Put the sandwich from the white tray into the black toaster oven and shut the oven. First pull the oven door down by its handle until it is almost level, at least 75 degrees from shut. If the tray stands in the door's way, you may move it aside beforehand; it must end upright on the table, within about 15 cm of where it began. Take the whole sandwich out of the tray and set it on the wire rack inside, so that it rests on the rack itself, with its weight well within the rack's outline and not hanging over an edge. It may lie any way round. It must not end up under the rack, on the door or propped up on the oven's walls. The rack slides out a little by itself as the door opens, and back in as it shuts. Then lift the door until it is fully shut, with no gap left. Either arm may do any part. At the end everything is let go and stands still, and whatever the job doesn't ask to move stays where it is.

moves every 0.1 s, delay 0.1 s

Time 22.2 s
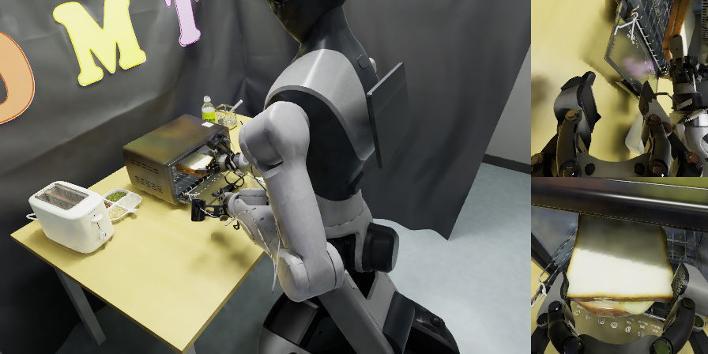C535 R435687542406519527528499596107e573668530 L452694488447550569502420560045e521644374

R487500506
R486502505
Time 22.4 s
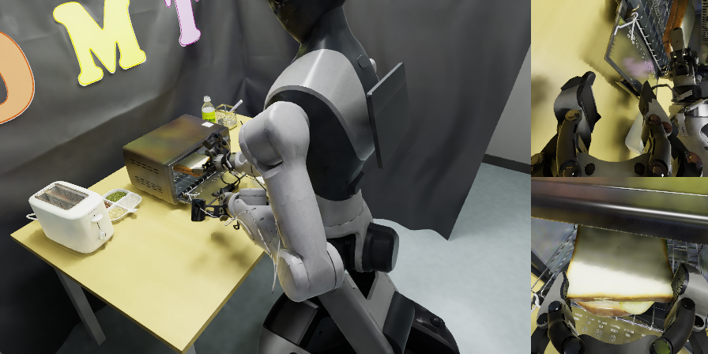C535 R432688544406519528528499596107e569668530 L452694488447550569502420560045e521644374

R486501507
R488501505
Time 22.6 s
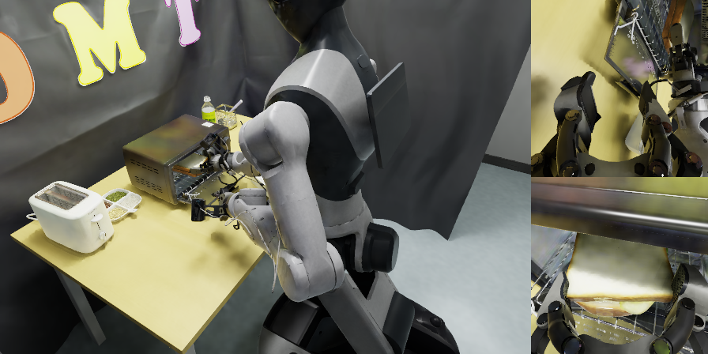C535 R429688545406519528528499596107e567668531 L452694488447550569502420560045e521644374

R490501505
R493501503
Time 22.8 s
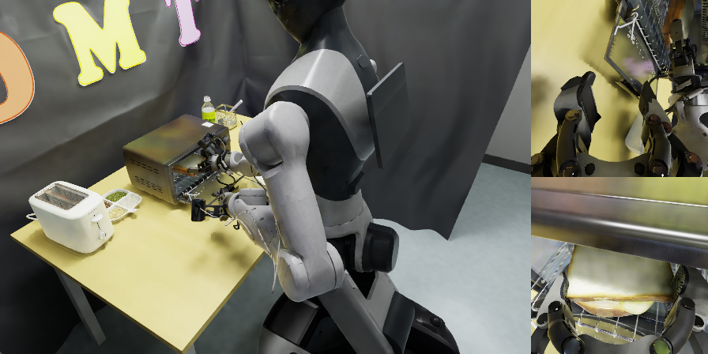C535 R427689546406519528528499596107e565668531 L452694488447550569502420560045e521644374

R496502502
R497505501
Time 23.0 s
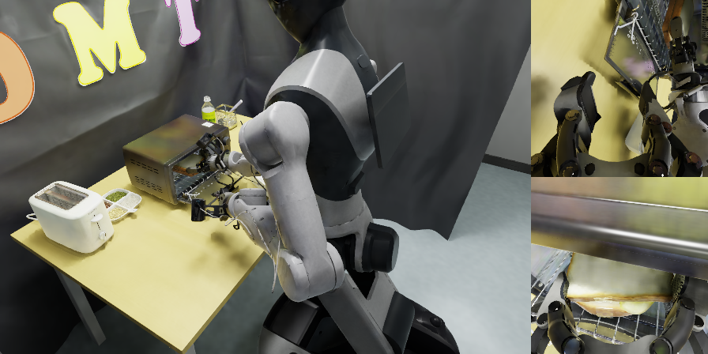C535 R426689546406519528528499596107e564668531 L452694488447550569502420560045e521644374

R497507502
R497506502
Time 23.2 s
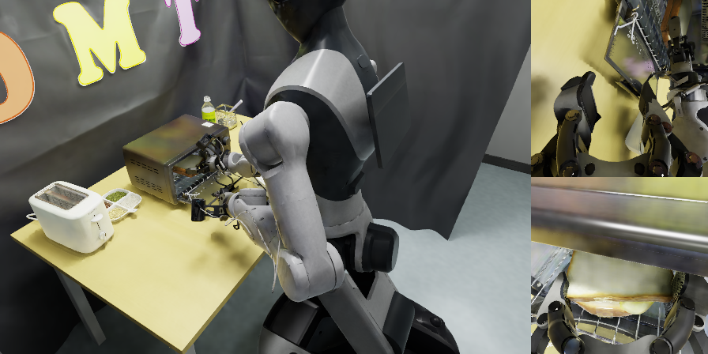C535 R426690546406519528528499596107e563668531 L452694488447550569502420560045e521644374

R498503501
hold
